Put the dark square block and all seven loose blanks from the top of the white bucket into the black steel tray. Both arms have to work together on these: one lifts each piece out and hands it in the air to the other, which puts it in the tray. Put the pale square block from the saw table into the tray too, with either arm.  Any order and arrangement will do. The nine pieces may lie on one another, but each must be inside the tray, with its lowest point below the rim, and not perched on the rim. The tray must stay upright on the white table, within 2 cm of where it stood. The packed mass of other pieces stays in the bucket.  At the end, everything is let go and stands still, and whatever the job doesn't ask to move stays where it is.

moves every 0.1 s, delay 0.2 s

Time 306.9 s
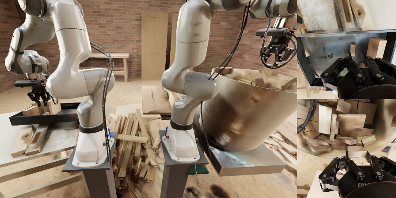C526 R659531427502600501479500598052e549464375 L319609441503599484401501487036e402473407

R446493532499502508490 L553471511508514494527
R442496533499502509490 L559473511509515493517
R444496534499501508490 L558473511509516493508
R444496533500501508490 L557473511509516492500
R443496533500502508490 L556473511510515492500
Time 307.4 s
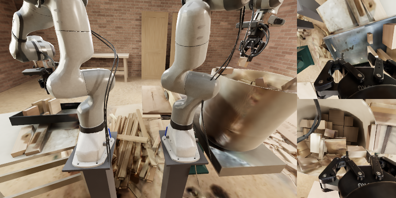C526 R630526444486599498481499598052e545464372 L347589448512599496402513516074e418464385

R443496532499502508490 L556473512510515493500
R442496531499502508490 L557473511509515493500
R441497530499502508490 L558473511509515493500
R440498527500501508490 L557473512509515492500
R439500524499501509490 L556473511509515492500
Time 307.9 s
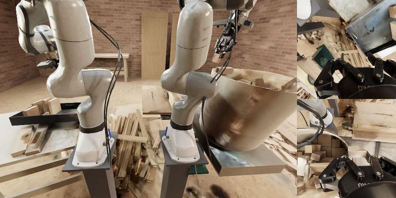C526 R599525461472596497484498599052e542464371 L376575455526596507413520546074e429464365

R438501523499502509490 L556473511509516493500
R438503521499502508490 L556473512509516493500
R437503519500502508490 L557473511509515493500
R436505515500501508490 L556473512509515492500
R436506513499501508490 L556473511509515492500
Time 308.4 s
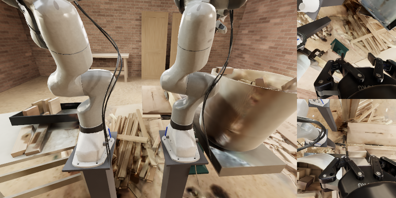C526 R569526471458591496487498599052e541465370 L403562461539591512431521570074e432467352

R435508510499502508490 L556473511509515492500
R434508508499502508490 L556472512509515493500
R435510504500502507490 L556472512509515493500
R435510502500501507490 L556473512509516493500
R435511501500501507490 L556473512509516492500
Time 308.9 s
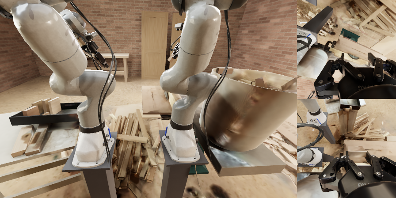C526 R535531476445584495489499599052e539466365 L432547467555583513457515589074e427470345

R435511501499502508490 L555472511508515492500
R436511502499502508490 L551475511507514493500
R437511502499501507490 L547478511507513494500
R448508502500501506490 L537490509505509496500
R457505503500501505490 L529500507504505497500
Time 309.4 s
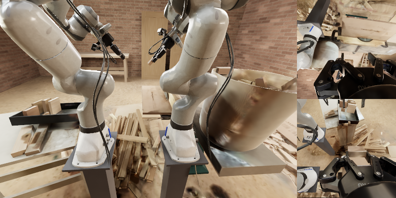C526 R501538475435576494491500600052e538467362 L461533473568573507485504599074e421469348

R473503503500501504490 L519507503502502498500
R482502502 L512509501
R493499502 L504506500
R497497501 L501502501
R499497502
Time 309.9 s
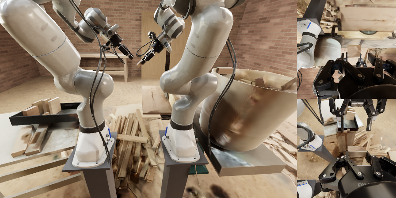C526 R485541475430571494492500600052e538467362 L472534475571571505492501600074e419468353

R499497501
R499497501
R499497501
R499498501
hold
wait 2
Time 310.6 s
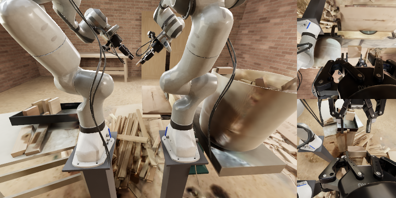C526 R484540476430571494492500600052e538467362 L472534475571570506492500600074e419468353

hold
L505504501
L509508502500500501500
L516515503
L520518504
L517517503
L513513502
L508507501
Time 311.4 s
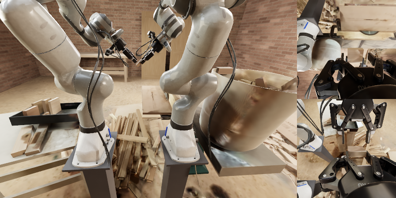C526 R484540476430571494492500600052e538467362 L480541476570571505492500600074e420467356

L506505500
L504503500500500501460
L502502500500501501460
L501500500500500500460
L500500500500500500460
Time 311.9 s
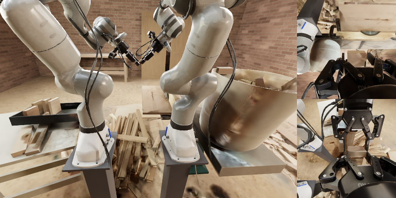C526 R484540476430571494492500600053e538467363 L482544476570571505492500600060e420466358

L500500500500500500460
L500500500500500500460
L500500500500500500460
hold
R501500500500500501520
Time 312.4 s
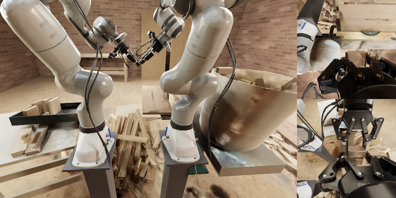C526 R484540476430571494492500600053e538467363 L482544476570571505492500600053e420466358

R502499500500500501520
R502499500500500500520
R501500500500500500513
R505495500 L495498499
R511490500 L490497499
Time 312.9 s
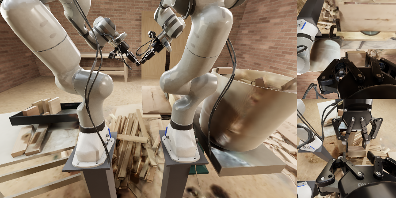C526 R485540476429571495492500600073e538467362 L482544476570571505492500600053e420466358

R526479500500499499500 L475494497
R536472500501498498500 L464493496499499501490
R550475499504492496461 L452502493494493504490
R558484498506486494461 L448512490489488507490
R565493498507483492465 L448522488486484510490
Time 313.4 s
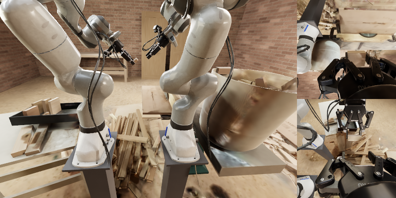C526 R499529477431572494487496599069e539467363 L468542476568573506487504599053e420467355

R567494500508481492474 L449524487485482510490
R568493498509480492483 L451526487485481511490
R569493498509480492493 L450527487485481511490
R569494497509481492500 L450527488485481511490
R568495495509481491500 L450528489485481511490
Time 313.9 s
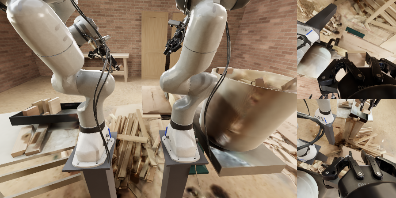C526 R530526476444582486457485589033e543465369 L444554470554584506456522587053e424468352

R568495491508481492500 L450528489485482511490
R568495488507481492500 L450527489487482511490
R568497485506481493500 L449527489488482510490
R567498483506481493500 L450527489489482510490
R565499478505481494500 L450528489490483510490
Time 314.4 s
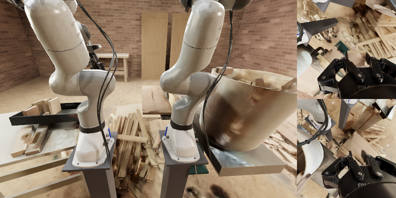C526 R569523472463591484424480562034e547464374 L415570463535594498422530555053e429465359

R565499476504482494500 L450527490491484510490
R563500473503483494500 L449526489492484509490
R562501471502483494500 L449527489492484509490
R561503468502483494500 L449527489493485510490
R561503467502483494500 L449527490494486510490
